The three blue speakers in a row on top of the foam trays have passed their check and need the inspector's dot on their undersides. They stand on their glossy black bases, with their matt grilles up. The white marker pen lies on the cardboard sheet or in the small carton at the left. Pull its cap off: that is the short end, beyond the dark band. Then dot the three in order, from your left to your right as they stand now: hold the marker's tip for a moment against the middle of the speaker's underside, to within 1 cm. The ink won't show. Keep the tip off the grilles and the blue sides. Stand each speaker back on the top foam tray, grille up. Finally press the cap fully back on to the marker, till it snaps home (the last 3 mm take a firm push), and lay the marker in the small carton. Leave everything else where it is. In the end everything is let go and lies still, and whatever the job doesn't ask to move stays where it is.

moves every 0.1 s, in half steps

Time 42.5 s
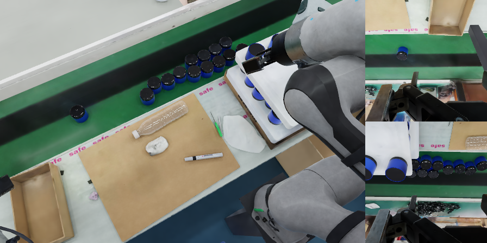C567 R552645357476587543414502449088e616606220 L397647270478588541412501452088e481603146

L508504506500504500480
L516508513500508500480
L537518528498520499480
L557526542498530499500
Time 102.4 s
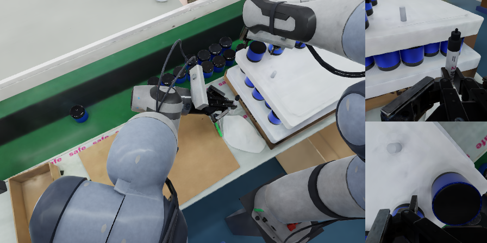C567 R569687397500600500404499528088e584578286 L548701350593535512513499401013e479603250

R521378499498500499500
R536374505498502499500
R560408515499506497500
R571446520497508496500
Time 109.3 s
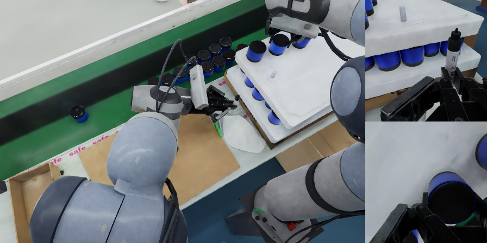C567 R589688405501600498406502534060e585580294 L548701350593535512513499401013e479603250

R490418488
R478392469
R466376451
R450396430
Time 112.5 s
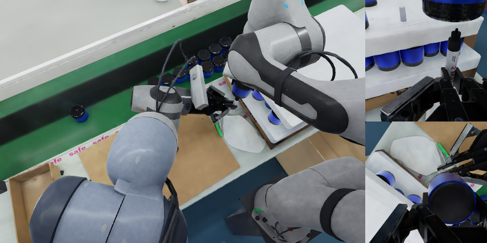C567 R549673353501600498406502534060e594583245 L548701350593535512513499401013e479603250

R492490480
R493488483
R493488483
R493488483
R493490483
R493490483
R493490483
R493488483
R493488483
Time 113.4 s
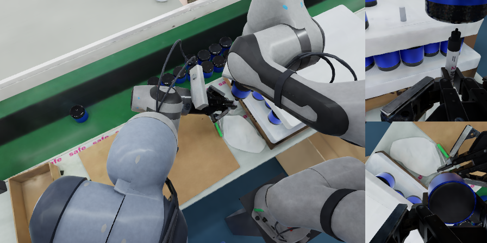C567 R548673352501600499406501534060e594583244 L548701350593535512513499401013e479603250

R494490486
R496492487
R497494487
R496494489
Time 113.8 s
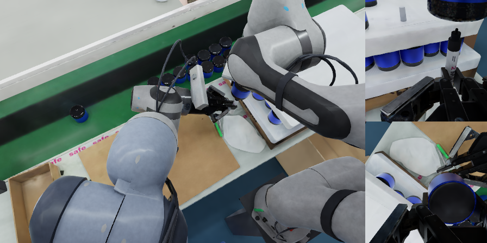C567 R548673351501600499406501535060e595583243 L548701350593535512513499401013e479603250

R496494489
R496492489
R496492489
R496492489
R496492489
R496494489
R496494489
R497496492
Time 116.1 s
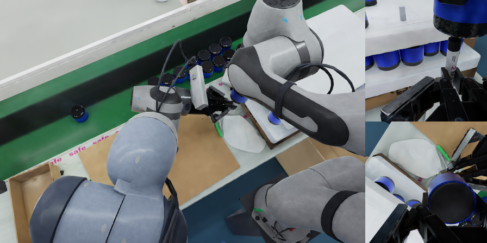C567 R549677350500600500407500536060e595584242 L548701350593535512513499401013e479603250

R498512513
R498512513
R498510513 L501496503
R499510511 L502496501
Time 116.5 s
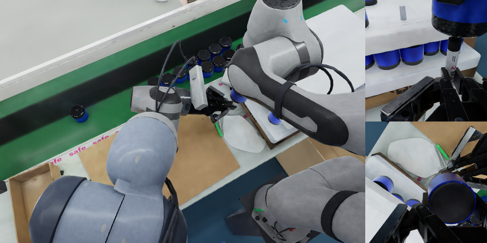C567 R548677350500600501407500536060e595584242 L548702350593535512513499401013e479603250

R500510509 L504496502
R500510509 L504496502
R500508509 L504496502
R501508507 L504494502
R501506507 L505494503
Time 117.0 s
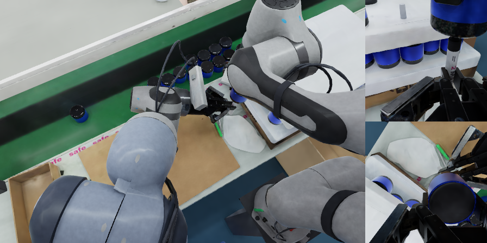C567 R548678351500600501407500536060e595584243 L548702350593535512513499401013e479603251

R501506507 L505492503
R501506507 L505492503
R501506507 L505492503
R501506507 L505492503
R501504507 L505492503
R501504507 L505492503
R501504507 L505492503
R501504507 L505492503
R501504507 L505492503
R501504507 L505492503
R501504507 L505492503
R501496507 L505492503
R502490505 L505492503
R505472512 L504494500
R512458515 L503496499
R528450532 L502500496
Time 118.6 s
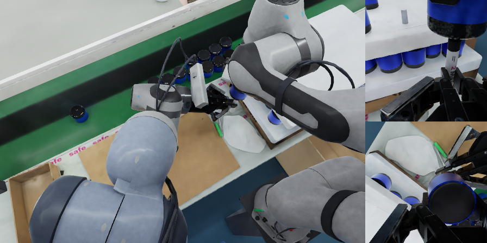C567 R548675353499600502407498536060e595584243 L549699351593534512513500401013e479603251

R546444550 L499508493
R547452549496496495490 L494518490
R559462561494494495490 L488526492
R564472568494494495490 L488526494
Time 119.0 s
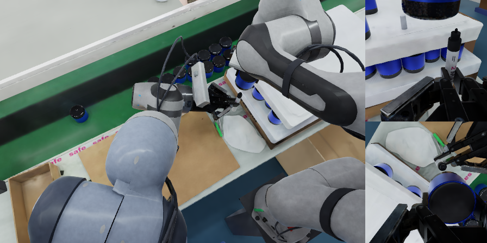C567 R552670358497600502408497538060e594583246 L550698351594533511512501401013e479602250

R571476576495494493490 L488524494
R561480560495494493490 L488524494
R560482564496494494490 L488524494
R562482567496492494490 L488524494
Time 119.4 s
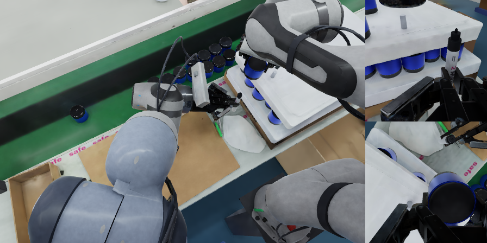C567 R559670368498600501408498539060e592580254 L550698351594533511512501401013e479602250

R568480577498492495490 L489524495
R560480567498492495490 L490520497
R562482572500494496490 L491514500
R563482575500492496490 L494510504
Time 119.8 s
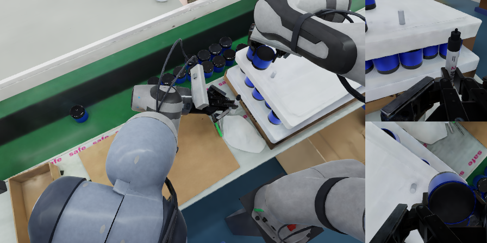C567 R567670378498600500408498538060e590578262 L549700350593534511512499401013e479602250

R568482582501492494490 L494510504
R559482568501492494490 L494510504
R563484570498494495490 L494510504
R564486573498494495490 L494508504
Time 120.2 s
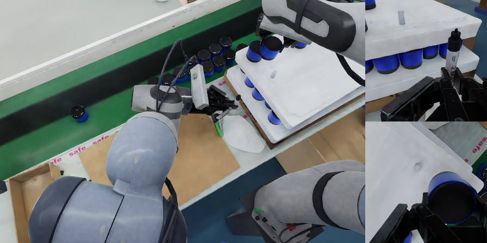C567 R574670387498600500408498538060e589578271 L549700350593534511512499401013e479602250

R569486580498492495490 L494508504
R572492584500492496490 L495508504
R572498588500492496490 L495508504
R557498569499494497490 L495508504
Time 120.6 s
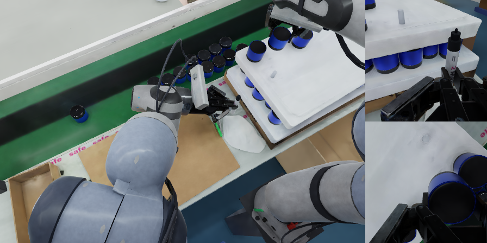C567 R583671398499600500408499538060e587578280 L549700350593534511512499401013e479602250

R546514559499494497490 L495508504
R535528549498494499490 L495508504
R525544535500494500490 L495506506
R519554525499494502490 L495506504
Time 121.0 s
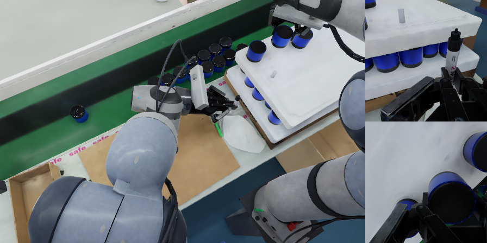C567 R588677404501600500408501538060e586579288 L549701350593534511513499401013e479602250

R512550515499494502490 L497504505
R511546505499492502490 L498504504
R507530499501492503490 L498504504
R506518496501494503490 L498504504
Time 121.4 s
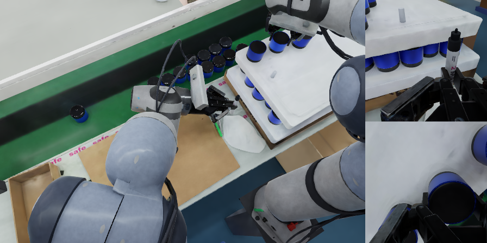C567 R589687407502600499407502538060e585580294 L548701350593534512513499401013e479602250

R506504496501494503490 L498504504
R506498496501494503490 L500504504
R505500494501494503490 L500502504
R505500494501494503490
R505500494501494503490
R505500494501494503490
R505500494501494503528
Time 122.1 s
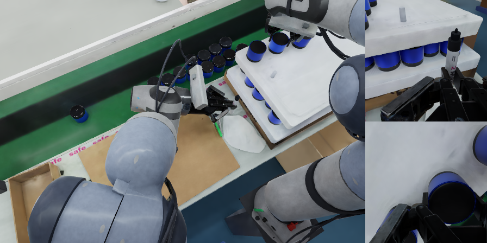C567 R589688407501600499407502537060e585580295 L548701350593535512513499401013e478602250

R505500494501496503528
R505500494501496503528
R505498494501496503521
R505494496499496502508
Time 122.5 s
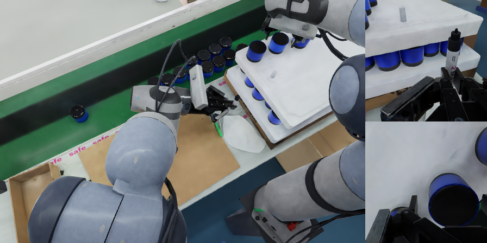C567 R589689406501600500407501537088e585580295 L548701350593535512513499401013e478602250

R504490497
R504490497
R504490497
R504490497
R504490497
R504490497
R504490497
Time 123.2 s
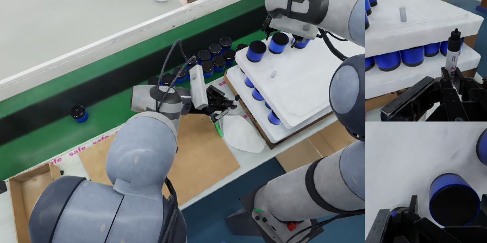C567 R589689406501600500407501537088e585580295 L548701350593535512513499401013e479603250

R503480499
R501470498
R499442497
R498420495
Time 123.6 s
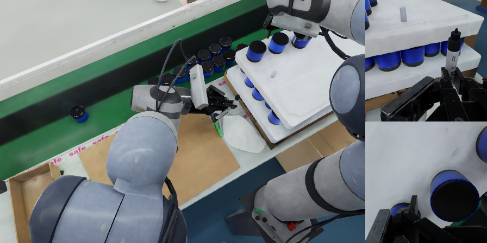C567 R590688407501600500407501536088e585580294 L548701351593535512513499401013e479603251

R506398496
R515386497
R539404502500504500500
R562426507500508500500
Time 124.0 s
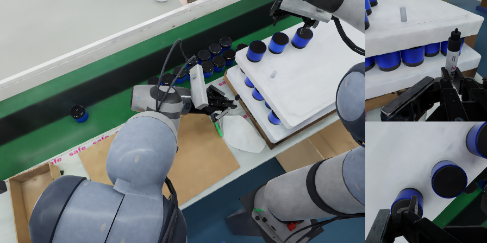C567 R591674408500600500407499536088e586579291 L548701351593535512513499401013e479603251

R575466511498508499500
R574494513496508498500
R560510515496508498500
R543516517496506498500
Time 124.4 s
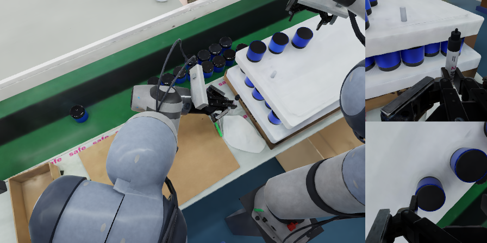C567 R604670409500600501409499540088e588580291 L548701351593535512513499401013e479603251

R532518521496506498500
R525516522
R522514523
R520512522
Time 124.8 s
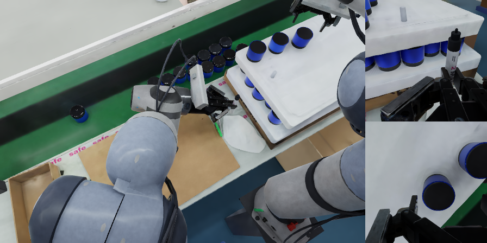C567 R607673410500600500409500542088e588580294 L548701351593535512513499401013e479603251

R519510521
R517508520500502500500
R513510518
R512512517
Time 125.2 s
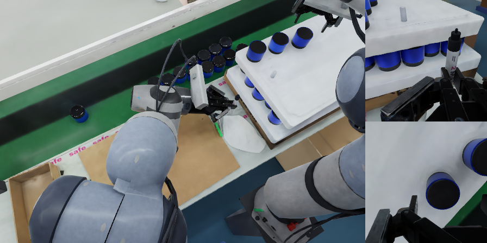C567 R609674410499600499409499543088e588581295 L548701351593535512513499401013e479603251

R509510518
R505508516
R503504515
R503502515
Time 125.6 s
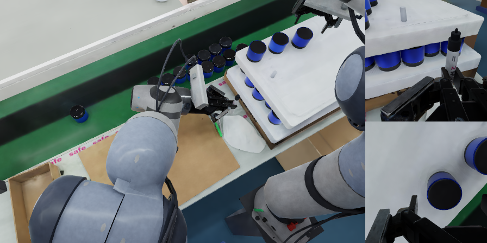C567 R610675411499600499410499543088e588581296 L548701351593535512513499401013e479603251

R503500515
R503500515
R502500514
R503500513
R503502513
R502502510
R502502510
R502500510
R502500510
R502500510
R502500510
R502502510
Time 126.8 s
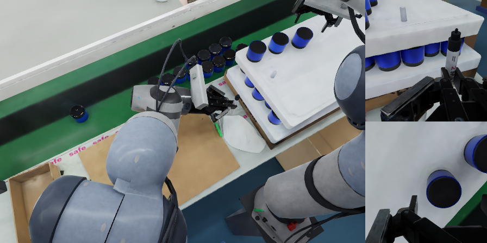C567 R610675411499600500410500543088e588581297 L548701351593535512513499401013e479603251

R503502508
R502502505
R502500505
R502500505
R502500505
R502500505
R502500505
R500500504
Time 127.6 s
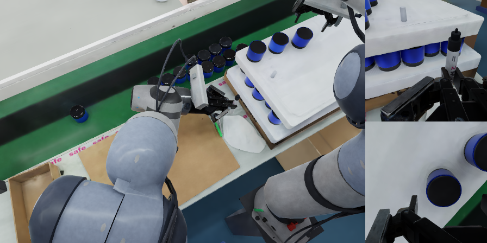C567 R610675412500600500410500543088e588581297 L548701351593535512513499401013e479603251

hold
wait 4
R503512499
R504522497
R505546498
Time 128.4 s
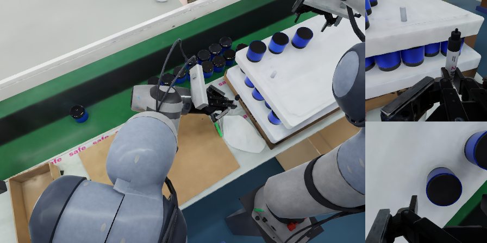C567 R611676413500600500410500543088e587582298 L548701351593535512513499401013e479603251

R507566495
R505574491
R503570490
R499552488
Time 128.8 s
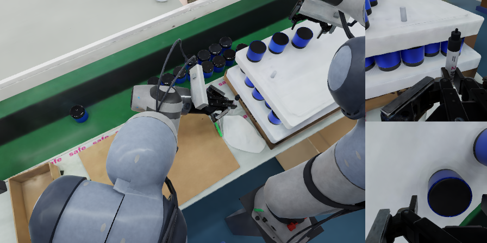C567 R611686413500600499410500543088e587583302 L548701351593535512513499401013e479603251

R499534488
R497516487
R497506487
R497502487
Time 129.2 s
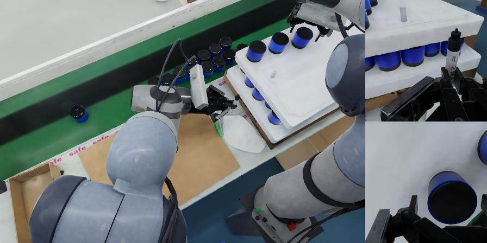C567 R612689413500600499410501543088e587583303 L548701351593535512513499401013e479603251

R497502487
R497502487502500501460
R497500487502500501460
R497498487500500500460
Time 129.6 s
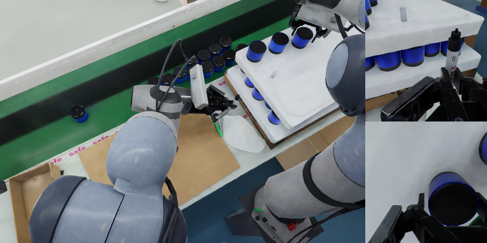C567 R612690413500600499410501543070e587583303 L548701351593535512513499401013e479603251

R496496489500500500460
R496494489500500500460
R496494489500500500460
R496494489500500500460
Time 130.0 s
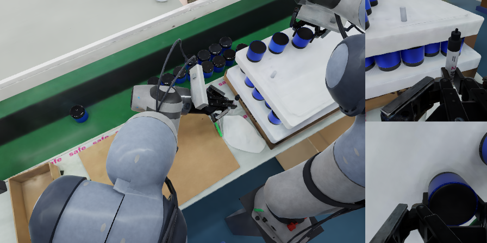C567 R612690413500600499410501543060e587583303 L548701351593535512513499401013e479603251

R496494489
R496494489
R496494489
R496494489
R497482492
R498472495
R498442495
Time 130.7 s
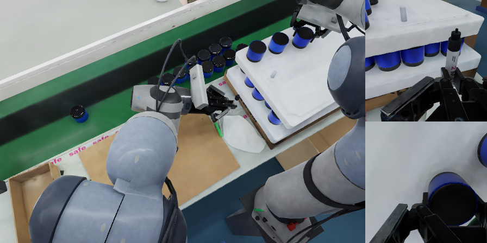C567 R611688412500600500410500543060e587583301 L548701351593535512513499401013e479603251

R495420493
R483400480
R472388472
R453408456
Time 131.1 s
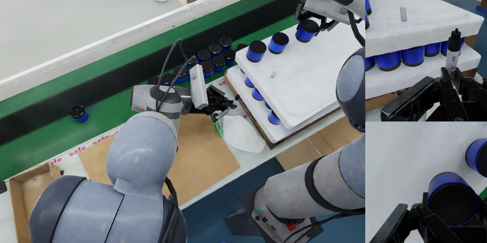C567 R609675409498600501409498542060e588580294 L548701351593535512513499401013e479603251

R440432445
R438458441498504495490
R434480435498504495490
R433492428497504496490
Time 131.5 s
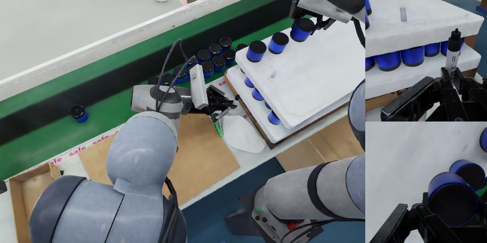C567 R601668403498600501409498542060e588578285 L548701351593535512513499401013e479603251

R433496425497504496490
R453496442498504495490
R453494442498504495490
R449494441498506495490
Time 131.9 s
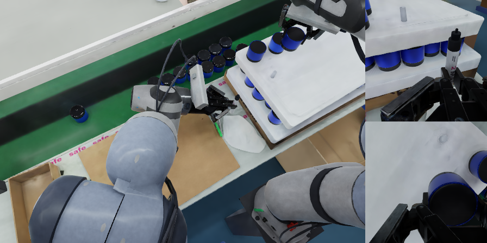C567 R590668392498600500409498542060e589578275 L548701351593535512513499401013e479603251

R440494436498506495490
R454494450501504494490
R451492446501504494490
R449492441500504496490
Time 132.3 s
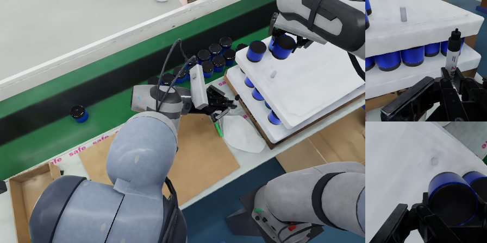C567 R582669384498600500409498541060e590578267 L548701351593535512513499401013e479603251

R443492435500506496490
R457490449500506496490
R451490446500504496490
R448488442500504496490
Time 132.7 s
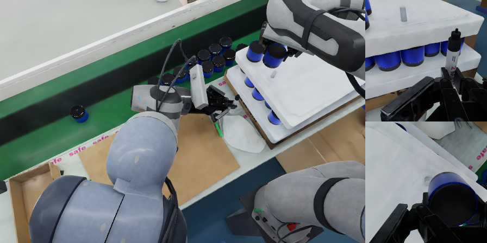C567 R574669376498600500409499541060e591579260 L548701351593535512513499401013e479603251

R439490435500504496490
R452490449500506496490
R448488444501506498490
R444490442
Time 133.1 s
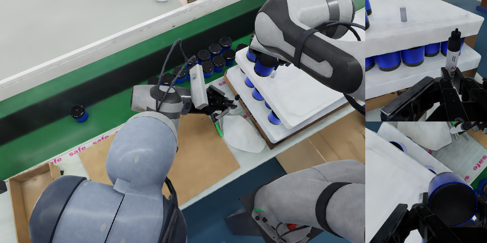C567 R567669369500600500409500541060e592580254 L548701351593535512513499401013e479603251

R436490436
R431494433
R434494435
R443496444
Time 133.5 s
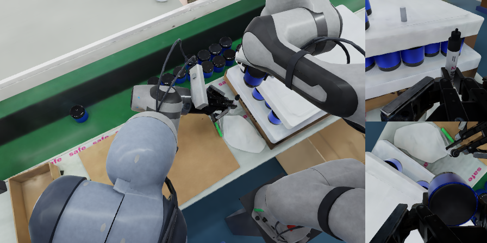C567 R557670360501600500409501541060e593582247 L548701351593535512513499401013e479603251

R456494455
R463496463
R468496470
R470496476
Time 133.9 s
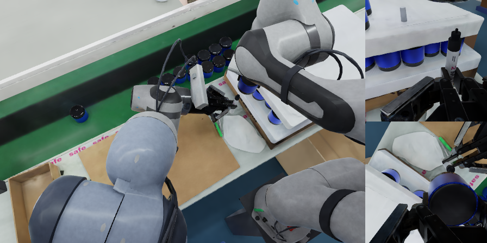C567 R553672354501600500409501541060e594583244 L548701351593535512513499401013e479603251

R472494481
R472492484
R475490487
R473490486
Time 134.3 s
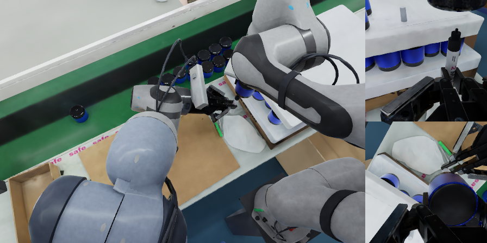C567 R551673352501600499409501541060e594584243 L548701351593535512513499401013e479603251

R473492486
R475492487
R478490491
R482486495501506503490
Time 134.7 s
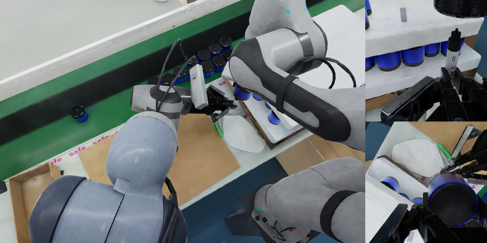C567 R550674351501600499409502541060e594584242 L548701351593535512513499401013e479603251

R483486498503506504490
R483484498503504504490
R483484498
R484486501
R484486501
R484486501
R484486501
R484486501
R486486502
R488488501
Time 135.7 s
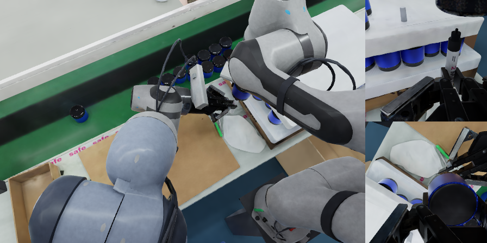C567 R549673350500600500409500543060e595584242 L548701351593535512513499401013e479603251

R492492503
R496494503
R498496504
R500498504
R500498504
R500498504
R500498504
R500498504
R500498504
R500498504
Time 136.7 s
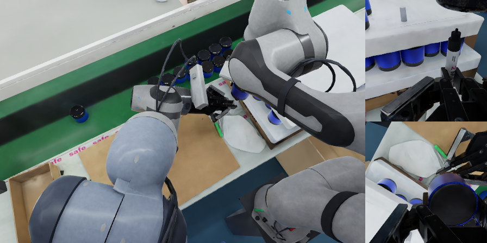C567 R548672350500600501410500543060e596585241 L548701351593535512513499401013e479603251

hold
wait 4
R503510504
R504516506
R504526509
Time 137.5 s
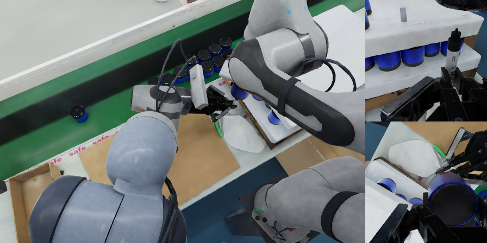C567 R548672350500600501410499543060e596584241 L548701351593535512513499401013e479603251

R504532511
R505534512
R506532510
R507532508
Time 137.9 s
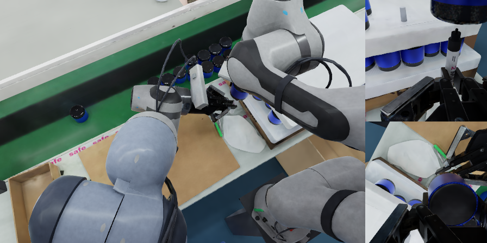C567 R548674351500600500410500543060e595584243 L548701351593535512513499401013e479603251

R506532505
R506530505
R507528504
R507524504
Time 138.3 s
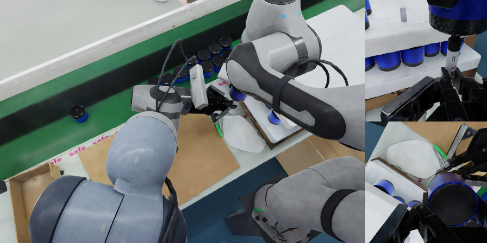C567 R548677351500600500410500543060e594583244 L548701351593535512513499401013e479603251

R507520504
R507518504
R507516504
R507514504
R506514505
R506514505
R506514505
R507514504
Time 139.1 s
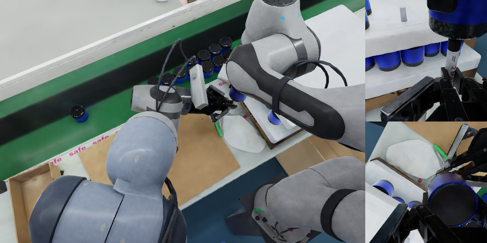C567 R548678352500600500410500543060e594583244 L548701351593535512513499401013e479603251

R507514504
R505512503
R505512503
R505512503
R505512503
R505512503
R505512503
R505510503
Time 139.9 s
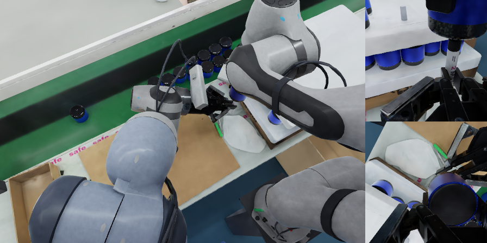C567 R548678352499600500410499543060e594583244 L548701351593535512513499401013e479603251

R506510501
R506508501 L503496499
R506508501 L503496499
R506508501 L503496499
R506508501 L503496499
R506508501 L503496499
R506508501 L502496501
R506506501 L502496501
R505506503 L502496501
R505506503 L502496501
R505506503 L502496501
R505506503 L502496501
R505506503 L502496501
R505500503 L502496501
R504492502 L502496501
R509472505 L500496500
R513454509 L500496500
R531438527
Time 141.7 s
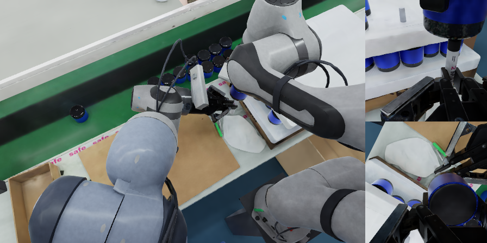C567 R548677353499600501410499545060e594583244 L549700350593534512513499401013e479603250

R549428541
R567436554 L494512504
R576450563497496496490 L493518501
R578466567496496495490 L493518501
